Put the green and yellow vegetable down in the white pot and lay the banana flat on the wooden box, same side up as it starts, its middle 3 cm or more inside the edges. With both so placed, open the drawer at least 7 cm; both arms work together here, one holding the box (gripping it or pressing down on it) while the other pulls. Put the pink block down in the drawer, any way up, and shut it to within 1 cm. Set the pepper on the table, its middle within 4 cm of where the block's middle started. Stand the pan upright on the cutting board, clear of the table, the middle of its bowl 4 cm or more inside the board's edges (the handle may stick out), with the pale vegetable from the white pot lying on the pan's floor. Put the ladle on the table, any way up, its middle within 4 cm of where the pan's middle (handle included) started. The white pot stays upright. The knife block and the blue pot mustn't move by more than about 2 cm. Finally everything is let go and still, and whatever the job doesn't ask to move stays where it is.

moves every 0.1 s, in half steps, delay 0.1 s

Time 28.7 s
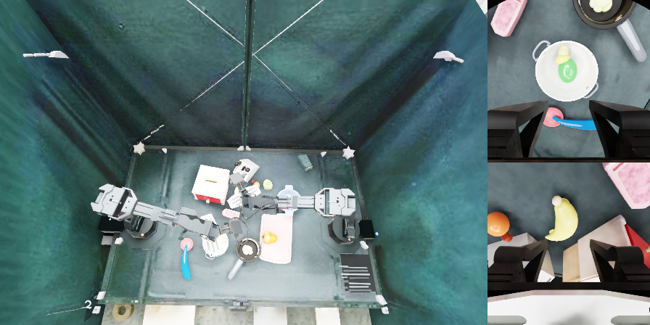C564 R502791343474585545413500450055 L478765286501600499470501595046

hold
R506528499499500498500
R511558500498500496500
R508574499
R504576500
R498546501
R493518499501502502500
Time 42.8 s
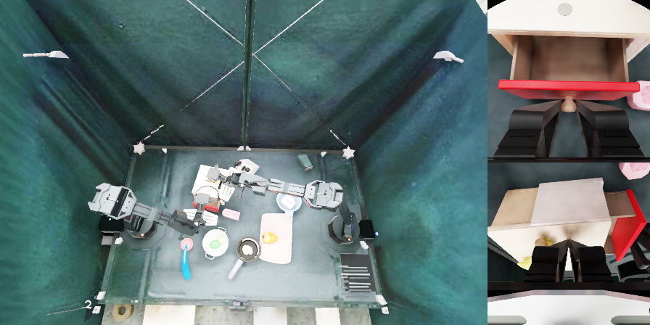C564 R479782347449585516471500404000 L464796323509583556402499517016

R504522498 L498500470
R504520498 L497500475
R504520498 L498498477
R504520498 L498498477
R504520498 L498498477
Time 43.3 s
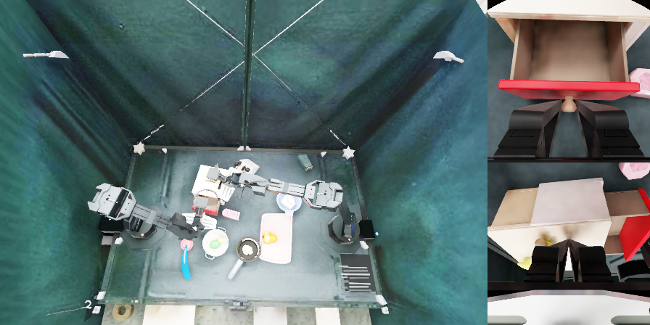C564 R479782347449585516471500404000 L463796319509583556402499517016

R504520498 L499498478
R504520498 L500498485
R504520498 L502498490
R504520498 L501498493
R504522498 L501498493
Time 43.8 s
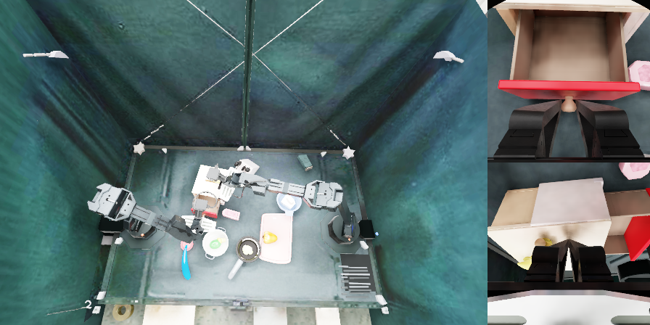C564 R479782347449585516471500404000 L463796317510583555402500518016

R504520498 L501498493
R504520498 L501498493
R505522498 L502498495
R504520498 L503500497
R504522498
R504520498
R504520498
R504520498
R504520498
R504520498 L502498499500500500514
R505520498 L502498499500500500513
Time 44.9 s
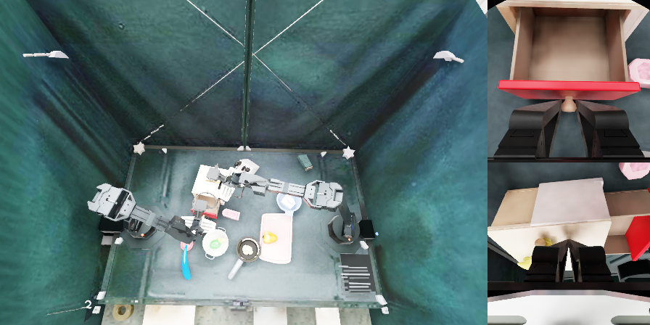C564 R479782347449585516471500404000 L463796317510583555402500518017

R504490498498502495500 L500476485500502500510
R504462498497502493500 L490456478500500504500
R530454504492506488500 L489448476498510514500
R552446509492510486500 L489454481495518522500
R550448515491510491500 L490470492496512520500
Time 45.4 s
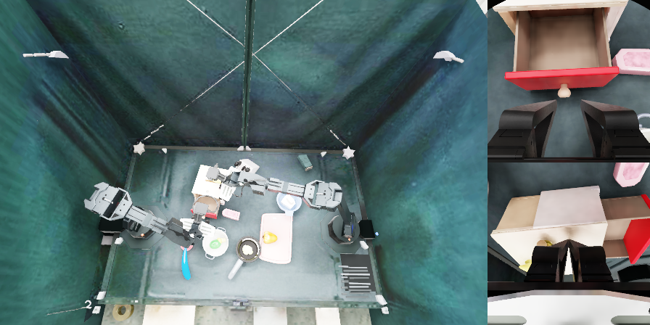C564 R485780346459590512469499405000 L463788311509584553405492529027

R561450523492512493500 L496474500495510518500
R572458524494512492500 L500472504495512518500
R586466525492514488500 L503468507494514520500
R562470520495510494500 L500476511495506513500
R563474518494510492500 L504488514495506513525
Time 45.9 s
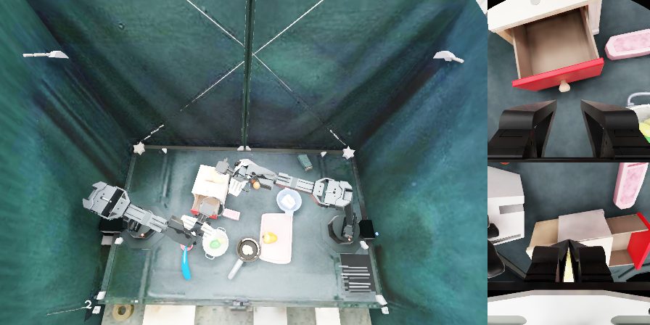C564 R497776349467594510462497407000 L464783309505587549411482541027

R572476518493512490500 L508494514494510516525
R586474521492514486500 L511496515493514519514
R564476520494510492500 L505500515496506515500
R565478519494510492500 L511502515496508515500
R574480517495512489500 L515504515495512518500
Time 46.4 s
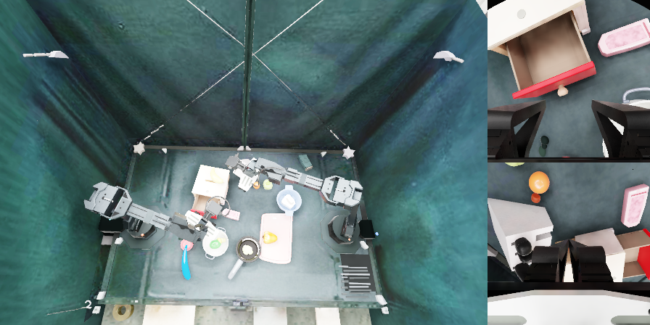C564 R511774352477597507456496410000 L467782310502589546419475553052

R588478520493512485500 L522504519493514519500
R565480517496510491500 L514504516495506513500
R567482518495510489500 L515502515493506514500
R575482517496510486500 L518502516492512517500
R587482518495512485500 L522502521491514519500
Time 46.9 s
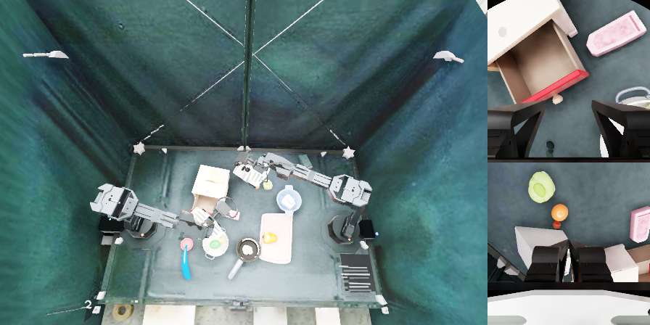C564 R526772355488599503450496414000 L472782311497591541430469565052

R565484519498510490500 L514502518493506514500
R565484517497510488500 L515504515493508514500
R575486517496510486500 L520502515491512515500
R587484518495512485500 L523502518490514518500
R566488516497510488500 L514502518494506511500
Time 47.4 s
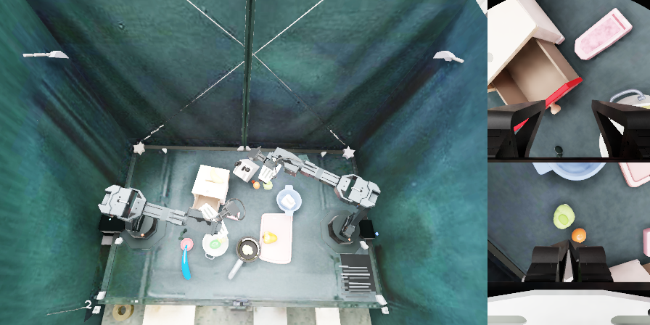C564 R542770358499600500442499418000 L477783313492593537445465576052

R537490510499506494500 L521502517491512515500
R514492502 L531500519487522519500
R509492500 L537500523482526523500
R509492500 L539500524482526523500
R507492501 L539500524481528522500
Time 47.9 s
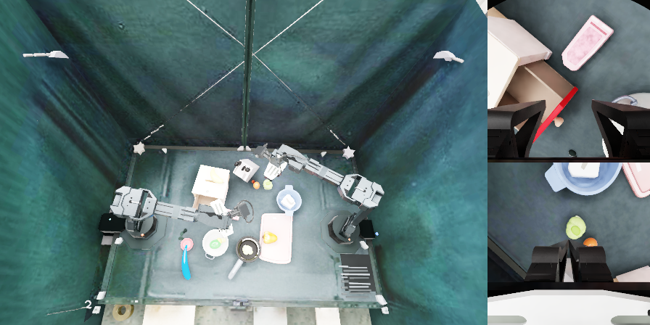C564 R545770359501600499441500419000 L484783315486594531467466588052

R507496501 L539500524481528522500
R504498500 L540500521479528521500
L538498522479526521500
L536496521478526519500
L531496521478528519500
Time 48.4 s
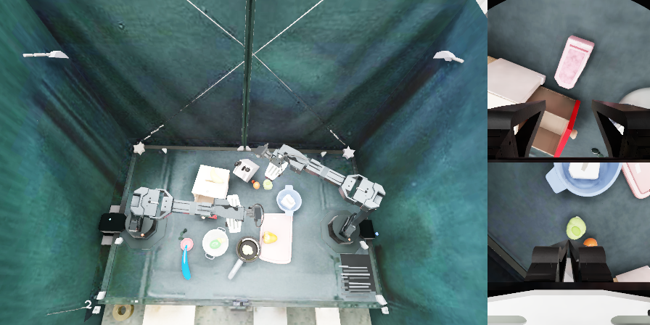C564 R545769359501600500441500419000 L493784318477595522498477597052

L528504518475528518500
L523512516476526515500
L514510516483516510500
L504510514487508506500
L500512511490504502500
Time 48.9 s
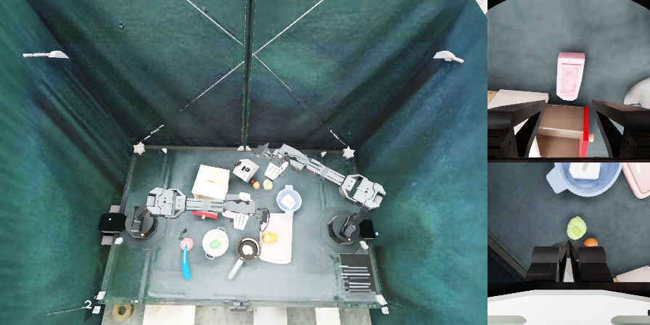C564 R545769359501600500441500419000 L498787319470594514520492598052

L498512510490504502500
L498512510493504503500
L496512511493502503500
L496512511493502503500
L496512511493502503500
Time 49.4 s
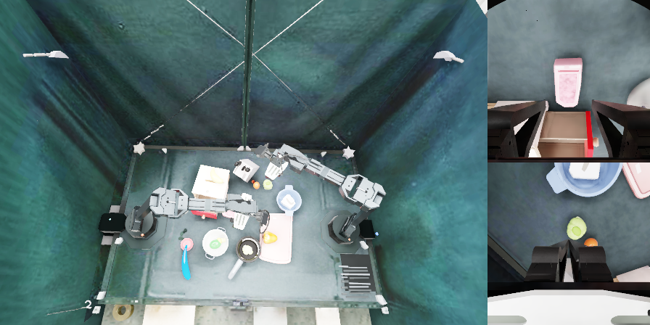C564 R545769359501600500441500419000 L499790319469594512527496596052

L494508511493500503500
L493504510495498502500
L494498511
L495496509
L495496509
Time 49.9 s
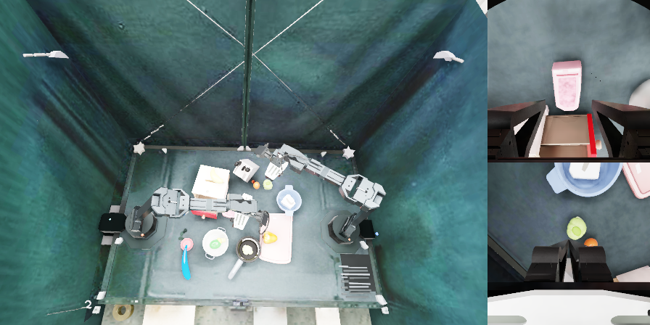C564 R545769359501600500441500419000 L499792319468594511528498596052

L495496509
L495496509
L496496506
L496496502
hold
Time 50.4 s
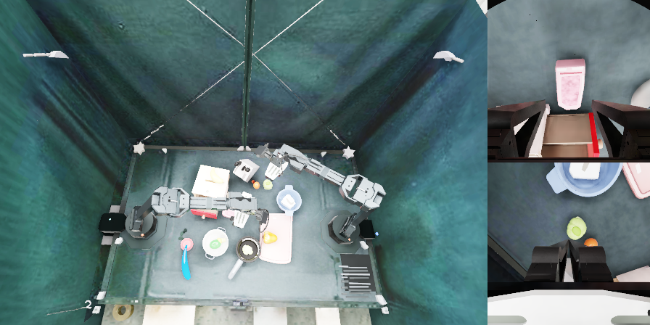C564 R545769359501600500441500419000 L498792320467594510526499596052

hold
hold
hold
hold
hold
L500496500
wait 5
L497526499
L494554501
L496570500
L497576499
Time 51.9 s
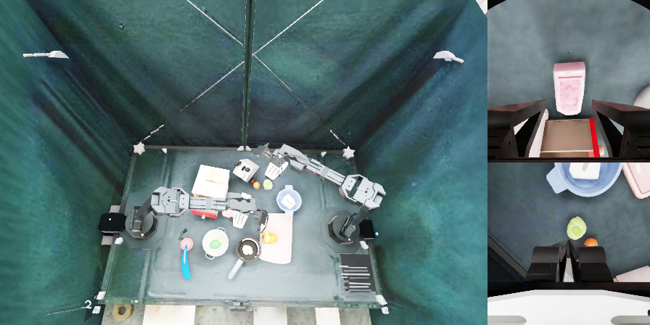C564 R545769359501600500441500419000 L498798320469595510527499596052

L500558500
L503536501
L503522501
L503516501
L504514500500498500467
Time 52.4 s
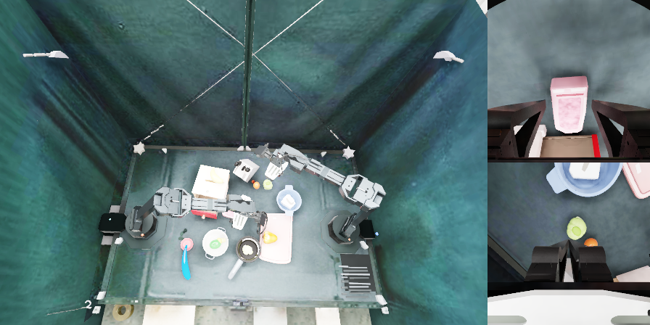C564 R545769359501600500441500419000 L498802320468594510527499596045

L504514500500498500467
L503514501501498502480
L501512502501498502483
L503512501501498502483
L503512501501498502483
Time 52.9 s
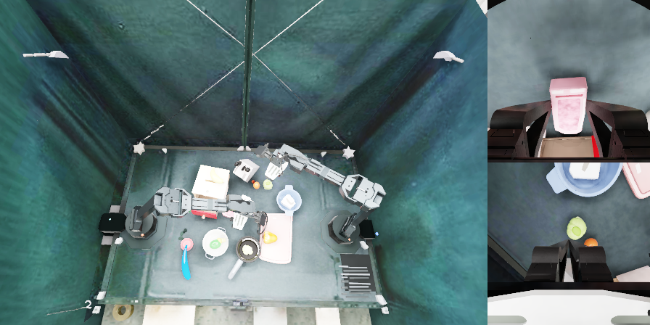C564 R545769359501600500441500419000 L498802320468594509527499596037

L501510502
L503510501
L501512502
L503510501
L501492502
L501472502
L501438502
L503408501
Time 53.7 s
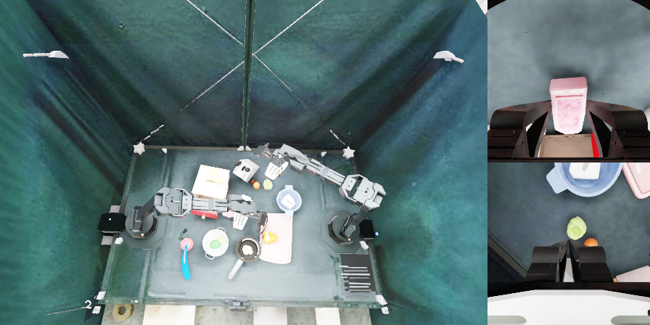C564 R545769359501600500441500419000 L497800320466594509526500597037

L505422502
L505450502499502494490
L503474501
L503478501
L505478502
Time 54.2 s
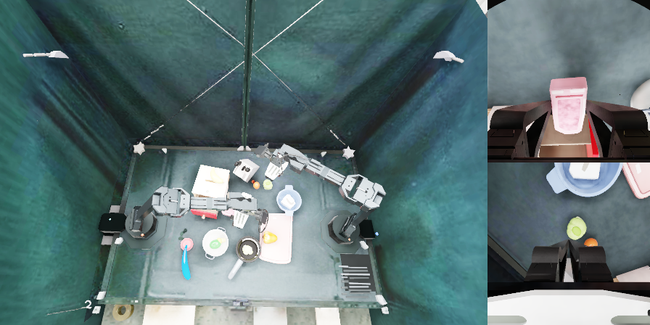C564 R545769359501600500441500419000 L498792320466593509526500597037

L503480501
L503484501
L503490501
L501496502
hold
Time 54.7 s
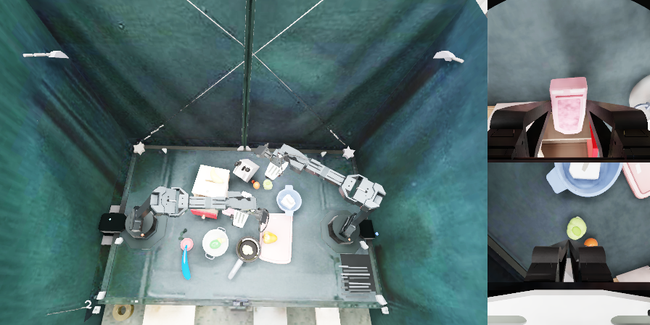C564 R545769359501600500441500419000 L498790320468594509526500596037

hold
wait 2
L499476498495514498490
L500452500488530497490
L502434499484538494490
L500428500483538492490
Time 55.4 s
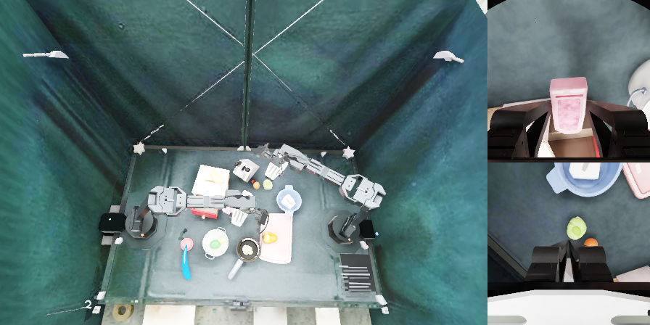C564 R545769359501600500441500419000 L498783320471595508541505591037

L495432498483538492490
L491438500486538493490
L485448500486540493490
L478456499486540493490
L469472499486540493490
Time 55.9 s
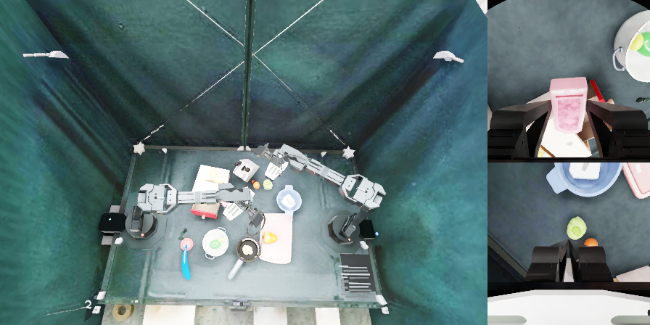C564 R545769359501600500441500419000 L496769320480598505569511572037

L462486499487540495490
L460500498487540495490
L459508497487540495490
L454516496489540494490
L453524497489540496490
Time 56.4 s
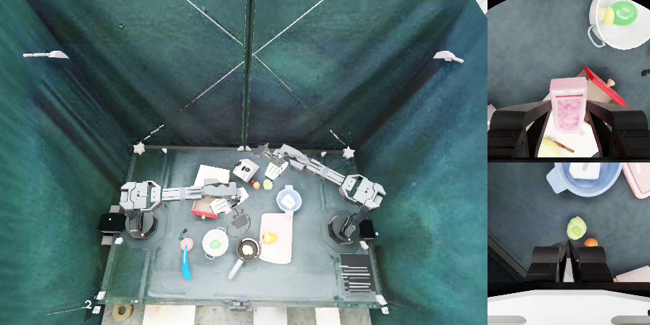C564 R545769359501600500441500419000 L488765320488599501589510544037

L446530498489540496490
L442536498489540496490
L437542497491540495490
L435544496491540495490
L432546495491542495490
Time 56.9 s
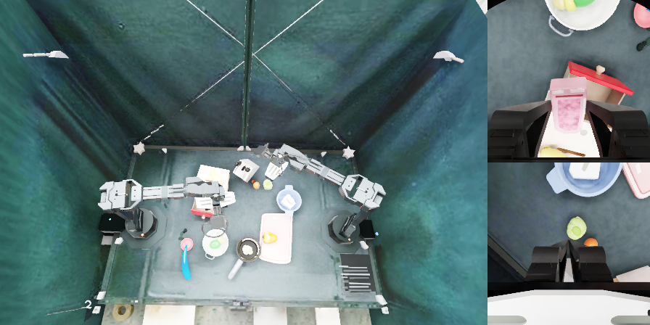C564 R545769359501600500441500419000 L475769320497600497600503507037

L432546495491540495490
L434558495492538497490
L438570495493536499490
L463560497488522503490
L487542499482508508490
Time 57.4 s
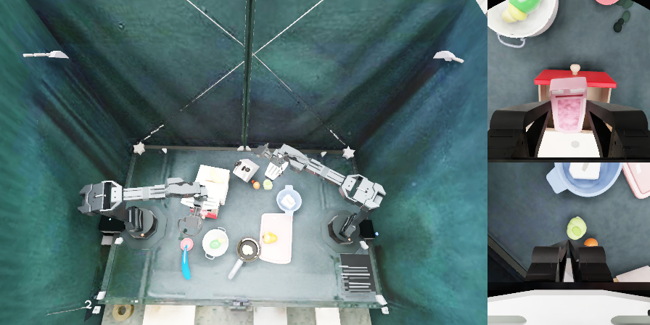C564 R545769359501600500441500419000 L465776320503600493598496481037

L496534500478500510490
L495540502477498512490
L499544512477498512490
L501550522478498514490
L503550531487498510490
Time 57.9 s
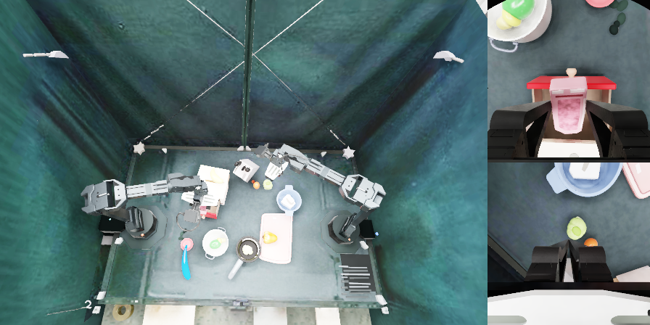C564 R545769359501600500441500419000 L465781324500598479598496481037

L507550534495498509490
L503548525505498506490
L497544517511500506490
L493544510514500507490
L492544506516500506490
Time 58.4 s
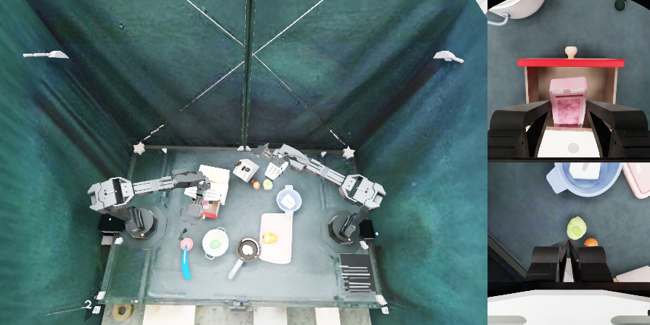C564 R545769359501600500441500419000 L466786331501599488598496481037

L493542499520500504490
L492542497523500503490
L493540494528500503490
L490542493529502502490
L489542496529502502490
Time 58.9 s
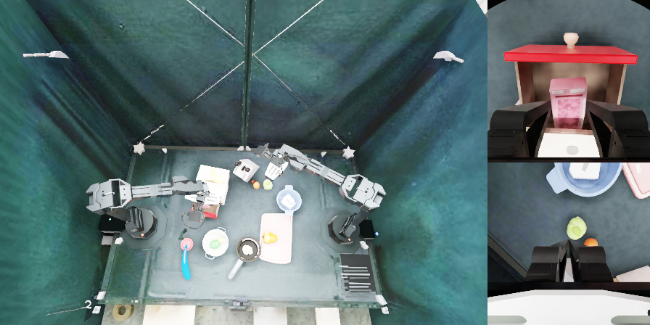C564 R545769359501600500441500419000 L466790332504600507598497482037

L490540498529502502490
L490544502528502503490
L491546504528502503490
L491542504520502504490
L490542502512504508490
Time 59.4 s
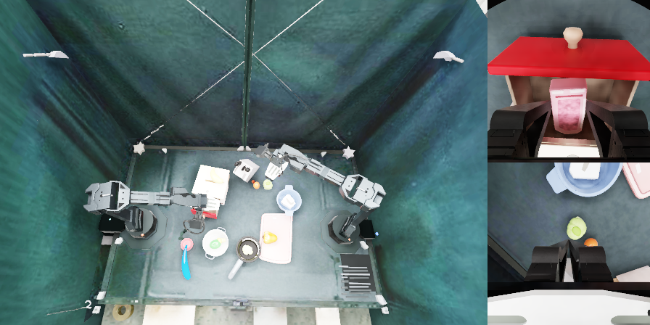C564 R545769359501600500441500419000 L467793333510596527598495482037

L487544501509502509490
L487546499509502509490
L486544498507500510490
L490536498504502509490
L494526496501502508490
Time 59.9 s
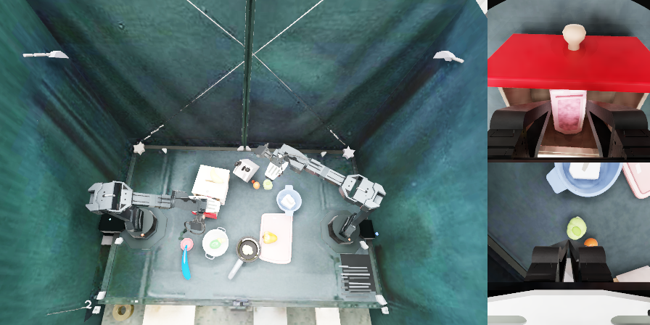C564 R545769359501600500441500419000 L468796334511594533598495481037

L491526495500500509514
L490526493500500509508
L490526493500500509505
L490526493500500509500
L490528493498500510500
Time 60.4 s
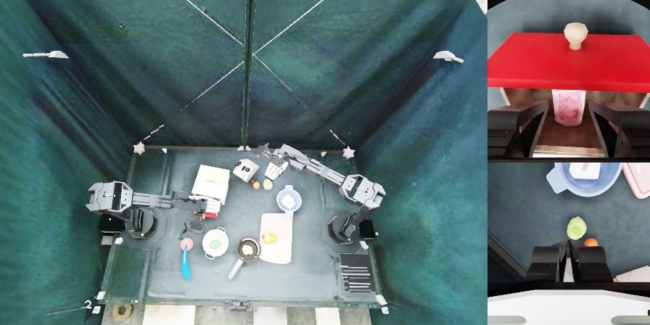C564 R545769359501600500441500419000 L468796334511594534598496481045

L490528493498500510500
L491520495499500507500
L492514497
L495508498
L496506500
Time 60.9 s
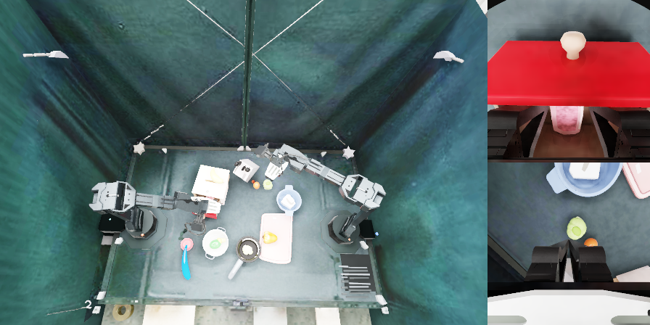C564 R545769359501600500441500419000 L467799334508594533598499481045

hold
hold
hold
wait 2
L499474492
L496450482
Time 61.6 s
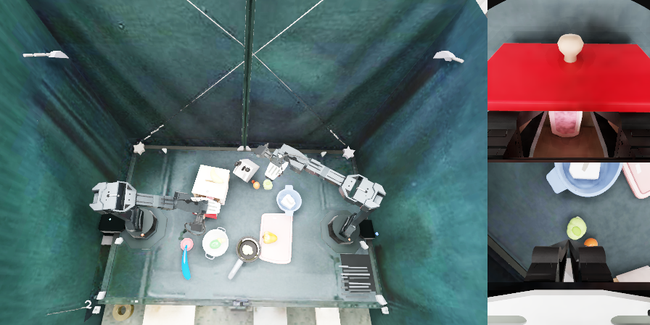C564 R545769359501600500441500419000 L466799333506594533598500481045

L498416470505502496500
L504392461512502492500
L502414442516502491500
L498446426516502493500
L499468424515504493500
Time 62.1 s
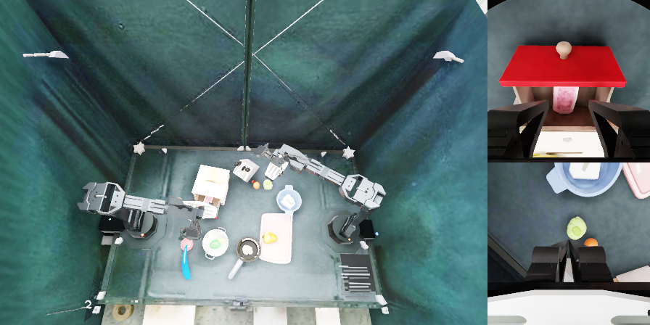C564 R545769359501600500441500419000 L463785323507591541598501482045

L500494436512504492500
L500516452510502493500
L503534481505502498500
L504542505
L510528542
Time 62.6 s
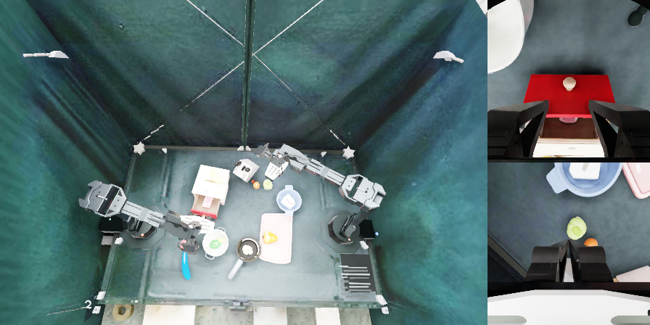C564 R545769359501600500441500419000 L463789314510588546598499480045

L512512567
L513502578
L511502569
L510500557
L506500537
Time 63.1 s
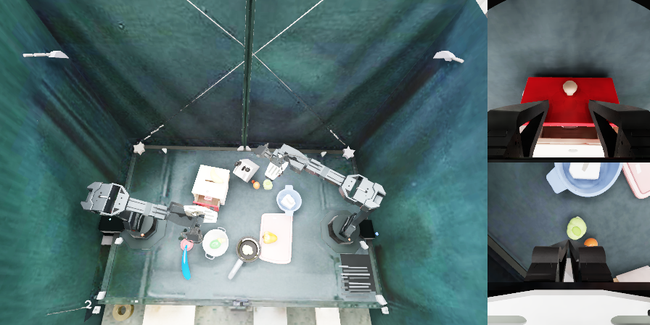C564 R545769359501600500441500419000 L465791327510589545598499480045

L505498531
L508498527
L507498530
L508496527
L509494525
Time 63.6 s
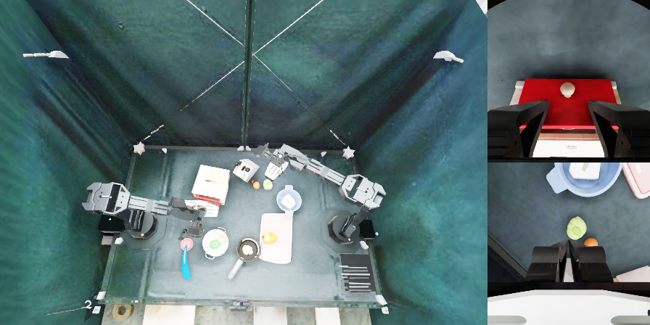C564 R545769359501600500441500419000 L466792332509589545598500480045

L510494522
L512492523503500497500
L512492523
L512492517
L509492511
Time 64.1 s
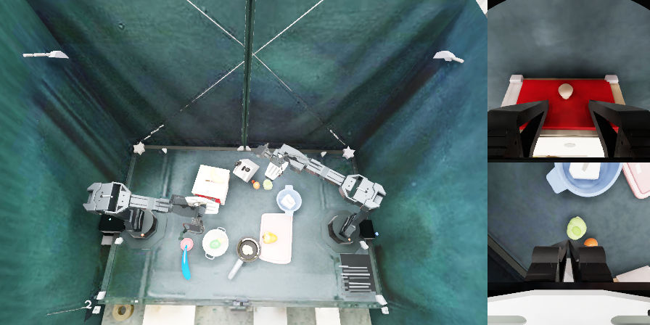C564 R545769359501600500441500419000 L466792336509588546598500481045

L510492507
L510492507
L510492507
L510492507
L509492505
L506494504
L503494503
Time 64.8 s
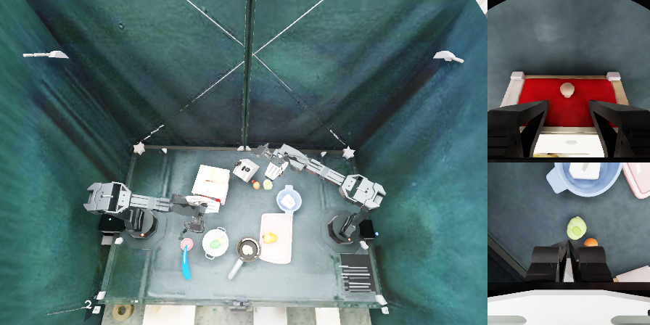C564 R545769359501600500441500419000 L467792336510588546598499480045

L503496503
L502498504
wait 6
R499506474500492500540 L495482489
R497512449500486500540 L493466475497500503500
R495518425500480500540 L496458456493504503500
R495518415500476500525 L499464439488510503500
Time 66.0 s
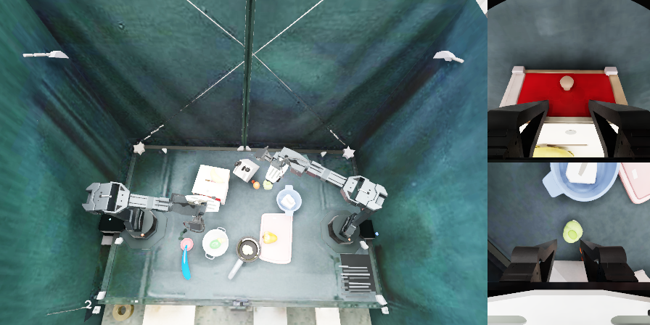C564 R545771353501600500446500416043 L466787336508588546598501481045

R497520420500478500512 L501472434486512504500
R497520420499480498500 L503474429483514506500
R496520418499480498500 L503476424481514506500
R498522418499480498500 L503478420481514506500
R498522418500480500500 L503478415480514505500
